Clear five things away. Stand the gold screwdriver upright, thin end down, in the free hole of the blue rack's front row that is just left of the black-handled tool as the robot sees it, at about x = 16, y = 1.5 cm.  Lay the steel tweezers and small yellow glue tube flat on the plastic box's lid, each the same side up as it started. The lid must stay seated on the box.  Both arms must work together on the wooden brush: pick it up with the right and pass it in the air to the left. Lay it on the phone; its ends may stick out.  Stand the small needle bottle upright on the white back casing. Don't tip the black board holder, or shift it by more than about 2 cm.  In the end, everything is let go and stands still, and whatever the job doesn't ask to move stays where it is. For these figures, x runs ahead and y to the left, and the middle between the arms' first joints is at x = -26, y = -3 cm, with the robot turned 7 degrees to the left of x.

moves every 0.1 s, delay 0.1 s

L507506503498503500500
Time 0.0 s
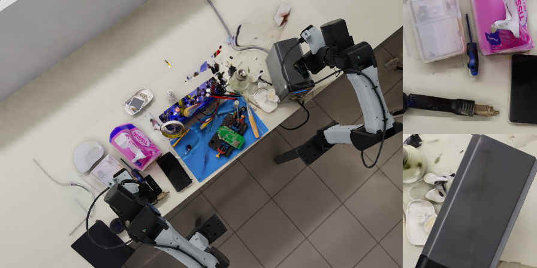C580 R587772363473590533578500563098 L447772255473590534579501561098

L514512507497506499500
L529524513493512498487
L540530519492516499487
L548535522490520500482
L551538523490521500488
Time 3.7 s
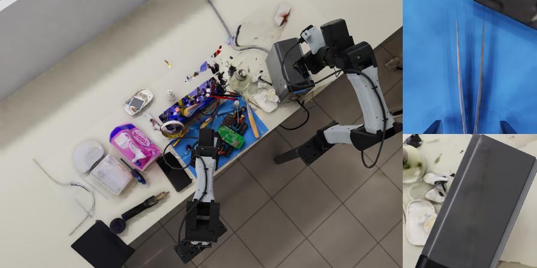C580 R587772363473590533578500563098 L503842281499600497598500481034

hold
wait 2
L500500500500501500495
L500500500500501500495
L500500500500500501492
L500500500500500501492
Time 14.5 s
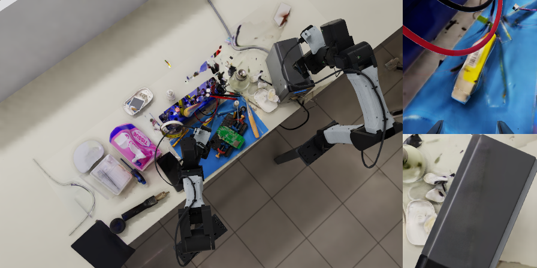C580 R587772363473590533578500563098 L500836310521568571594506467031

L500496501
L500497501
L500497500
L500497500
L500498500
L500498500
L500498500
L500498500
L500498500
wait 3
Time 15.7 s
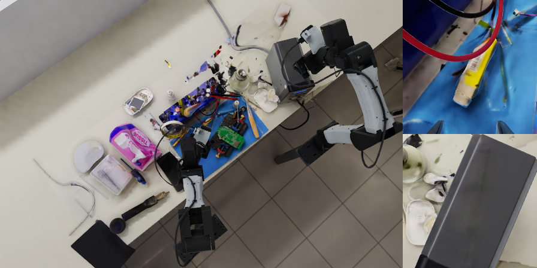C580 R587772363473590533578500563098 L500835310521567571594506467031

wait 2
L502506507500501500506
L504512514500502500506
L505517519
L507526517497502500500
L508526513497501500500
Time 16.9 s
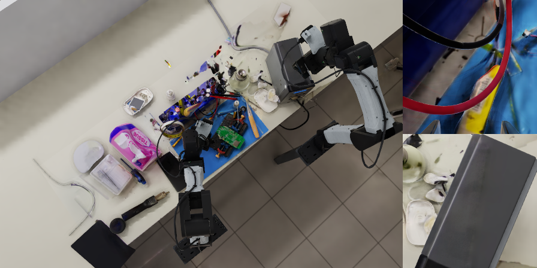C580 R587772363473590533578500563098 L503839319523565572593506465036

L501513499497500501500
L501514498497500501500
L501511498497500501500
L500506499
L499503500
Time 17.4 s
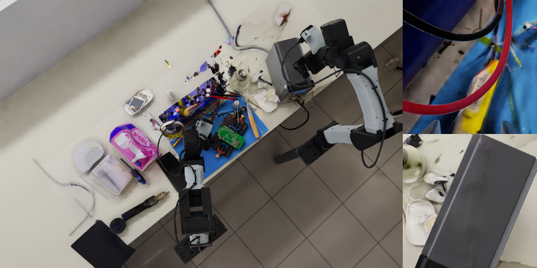C580 R587772363473590533578500563098 L503841318523567571593505465036

L499502500
hold
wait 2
L500500500500500500495
L500500500500500500495
L500500500500500500492
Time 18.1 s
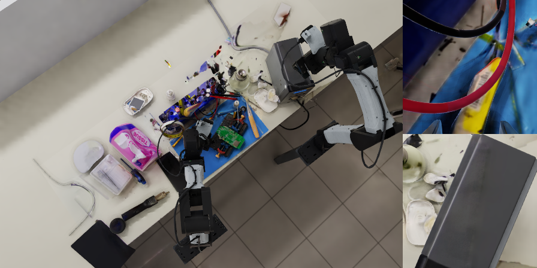C580 R587772363473590533578500563098 L503842318522567571594506465033

L500500500500500500492
L500500500500500500492
L500500500500500500492
L500500500500500500492
L500500500500500500492
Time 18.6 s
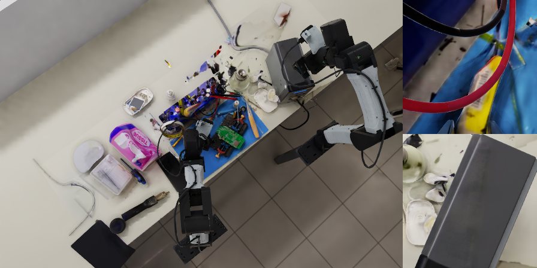C580 R587772363473590533578500563098 L503842318522567571594506465018

L500500500500500500493
L500500500500500500494
L500500500500500500495
L500500500500500500495
L498499493500500500506
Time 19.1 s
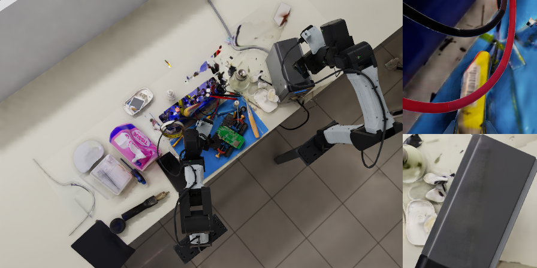C580 R587772363473590533578500563098 L503842318522567571594506465014

L495497486
L492496478
L490495470
L488489468
L488483468
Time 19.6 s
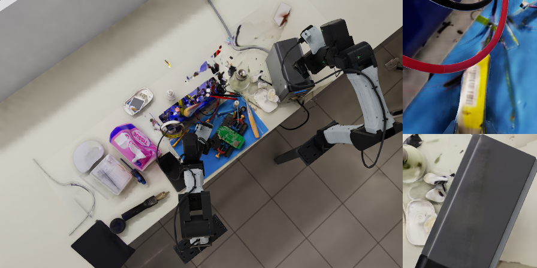C580 R587772363473590533578500563098 L501842313522568570594505466014

L491475472
L493472476503502500500
L495476482503502500500
L496483484
L498492487
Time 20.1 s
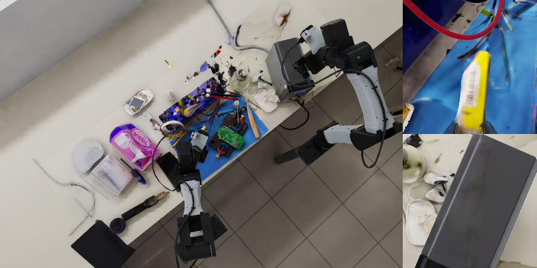C580 R587772363473590533578500563098 L498833306521567571594506466014

L499496489
L500499491
L499499491
L499499491
L499499491
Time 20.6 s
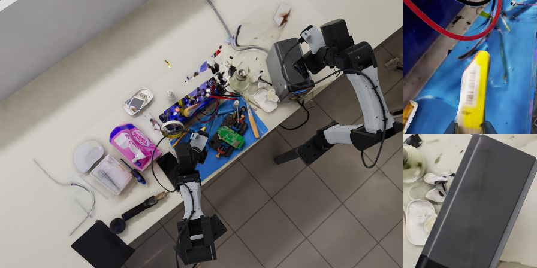C580 R587772363473590533578500563098 L498832305521567571594507465014

L500499494
L500499497
L500500498
hold
hold
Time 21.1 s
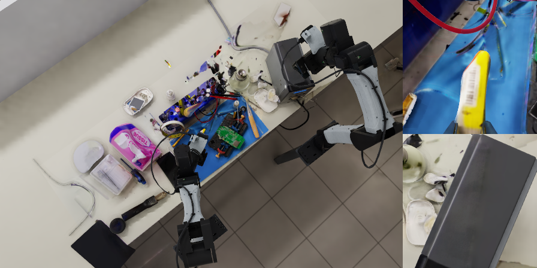C580 R587772363473590533578500563098 L497831303523567571593506465014

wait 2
L493499492500497500500
L486498485500495500500
L471496470500490500500
L461493460500487500500
L453492451501485500500
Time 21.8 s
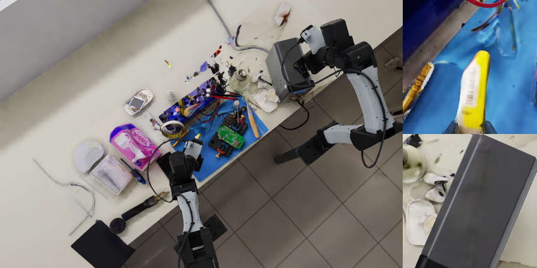C580 R587772363473590533578500563098 L491831295517568572596505473014

L451490449502485501500
L451491447502485501500
L451491447502486501500
L452490448502488501500
L453490449502489502500
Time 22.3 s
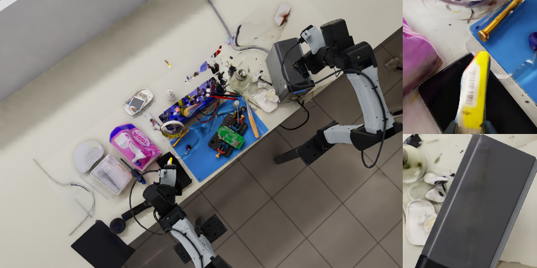C580 R587772363473590533578500563098 L467828270495569573600503503014

L452487457503490504500
L448480465504491506500
L445479478504491507500
L446482486503490505500
L447485505502489503500
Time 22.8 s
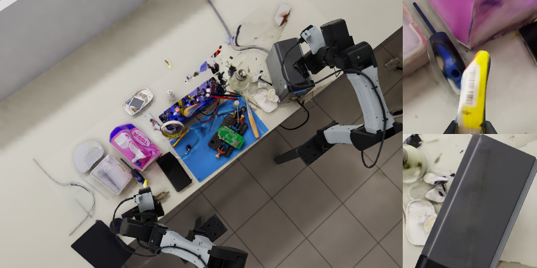C580 R587772363473590533578500563098 L447826251479568570596503527014

L445485520502487502500
L448490535501484500500
L453494545500483497500
L462507539499483495500
L467516529499484495500
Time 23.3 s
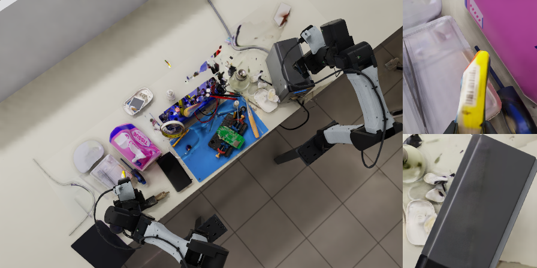C580 R587772363473590533578500563098 L428822262466565568592509537014

L478524514499487496500
L485525507499491497500
L491520504500494498500
L498522502499496497500
L501519502499497496500
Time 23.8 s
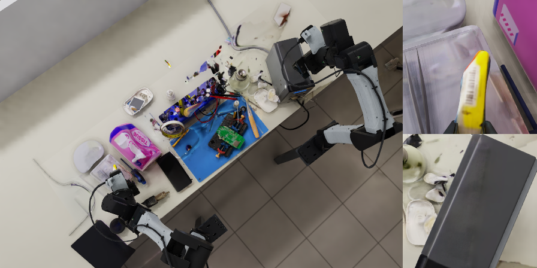C580 R587772363473590533578500563098 L421828267460565564588508547014

L501514503499498497500
L501511503499498497500
L501510503499499498500
L500510503499499498500
L500509503499499498500
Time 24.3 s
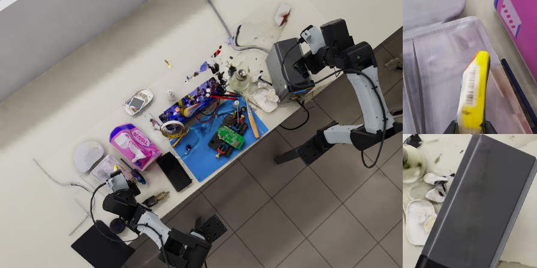C580 R587772363473590533578500563098 L421830267460565564587507548014

L500509503499499498514
L500506503499499498513
L500503502499499499507
hold
hold
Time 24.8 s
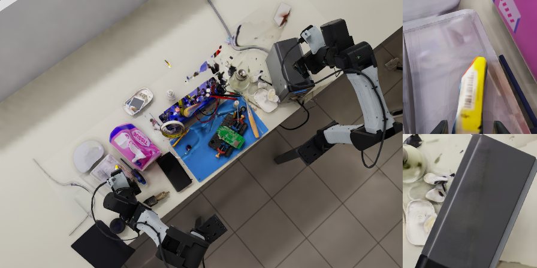C580 R587772363473590533578500563098 L421832268461567563587506548027

hold
hold
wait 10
R498506492499501500500 L499490500
R495511484499502499500 L499482500
R491523467498506499500 L505468493500501496500
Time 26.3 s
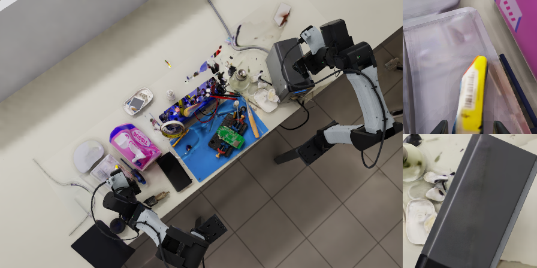C580 R586774362473591532578501563098 L421832268462569562587505549027

R487529454498509499500 L510455485501502494500
R487536445497513498500 L525451480502504488500
R487539444497517498500 L538456476502506482500
R485543447497520497492 L553464490502508479500
R483544451498523498492 L559467505503509481500
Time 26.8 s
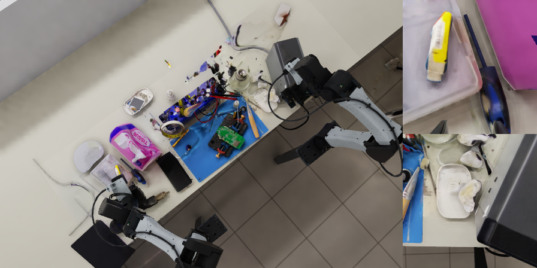C580 R578789339477594526577501563096 L435822259484581557586483548027

R478546457498525498482 L565469519504508481507
R475547460498526499485 L571472526503507479507
R470550463498526498473 L573474529503504477507
R468552464497525497480 L574475530501502476500
R470550471498523498478 L576475529500501474506
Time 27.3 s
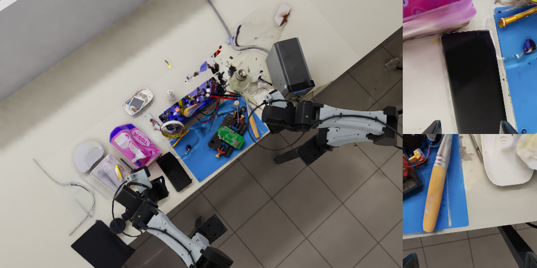C580 R564809317487596523587500550061 L464813266517583554583459537036

R474548477498521498486 L577475529499499472500
R485543490500516499492 L572476525499498472505
R493540499501511499500 L568477523498497473500
R501529504502506499500 L555479520499497477500
R503521505502504498500 L546480516498497480500
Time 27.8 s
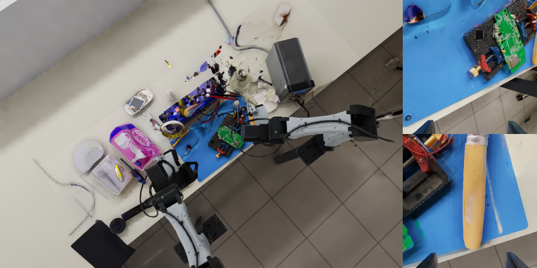C580 R554828310492597521594500533042 L494806277545575548570437534043

R503512505502502499500 L532484510499497484500
R502507504502502499500 L523487508499497488500
R503504503 L513490504500498492500
R503504503 L507493502500498495500
R503504503 L503493502502499497500
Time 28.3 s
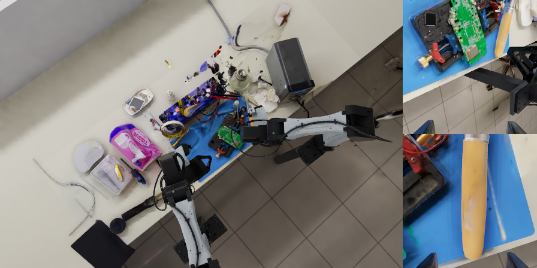C580 R554831310493597521595500533042 L505803281554570547559429538043

R503504504 L503494501502500497500
R502503504 L503494501503500498500
R501502503 L502494501503500498500
R500500502 L502495500
L502496499
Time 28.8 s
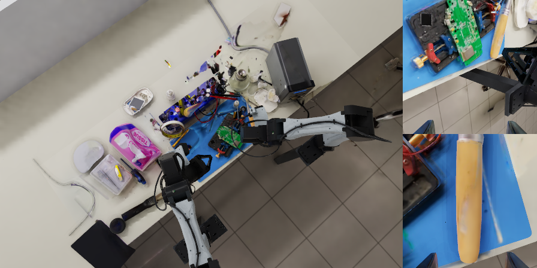C580 R555832310494597523595499532042 L505802281555568548557427538043

L501497499
hold
hold
hold
hold
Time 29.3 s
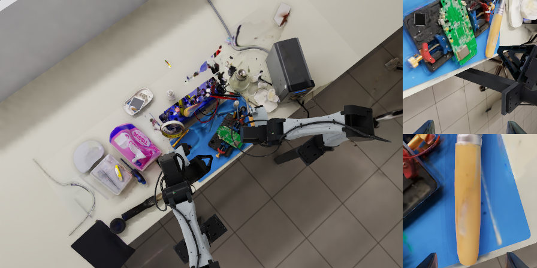C580 R555832311494597523595498531042 L505801281556567549556426537043

L500502500
L500502500
L500502499
L500502499
L500502499
L500502499
L500502499
L500502499
L500502499
L500502499
L500502499
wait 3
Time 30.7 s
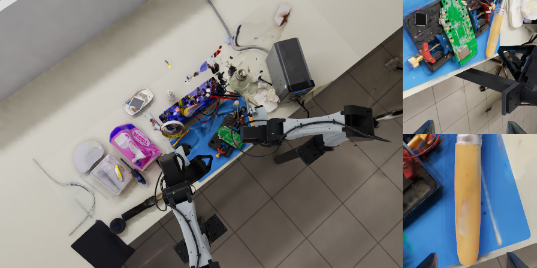C580 R555832311494597523595498531042 L505801281556567549556426537043

hold
R498508501
R497517502500502500500
R498524503
R504529505500502497500
R506524506500502498500
R506519506
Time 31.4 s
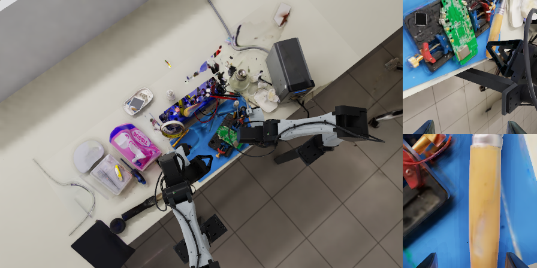C580 R552838311493597523595500530042 L506802281556567549556426537043

R506512504
R506508503
R506505502
R505505502
R505505502
R505505501
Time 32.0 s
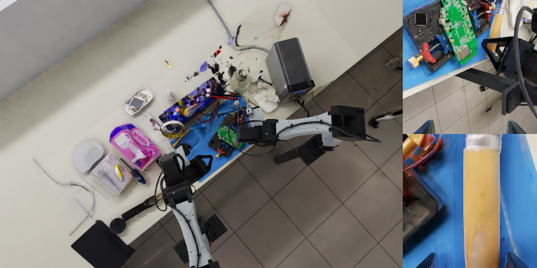C580 R553841312493597523596500529042 L506802281556567549556426537043

R504503501
R502502500
hold
hold
R500500500500500499494
R500500500500500500494
